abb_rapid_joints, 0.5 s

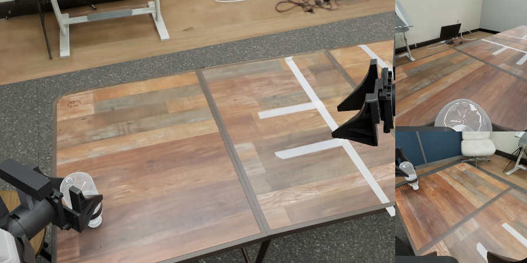R joints -33 96 62 -45 -64 -77, 331 -302 229, 55 72 -43, 79 -62 -2, 74. L joints 15 119 30 65 58 20, 380 212 115, 69 -69 -22, -70 -71 1, 74. Camera -28 86 716, 63 -17 -76, -27 -96 0
T_ROB_R: MoveAbsJ [-32.7,95.8,61.6,-45.3,-64.1,-77.0], vmax, fine, tool0;
T_ROB_R: g_MoveTo 74.0;
T_ROB_L: MoveAbsJ [15.3,119.1,30.1,64.6,57.7,20.2], vmax, fine, tool0;
T_ROB_L: g_MoveTo 74.0;

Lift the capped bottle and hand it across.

T_ROB_R: g_MoveTo 73.8;
T_ROB_L: MoveAbsJ [15.3,119.7,29.9,66.0,57.7,19.4], vmax, fine, tool0;
T_ROB_L: g_MoveTo 34.1;
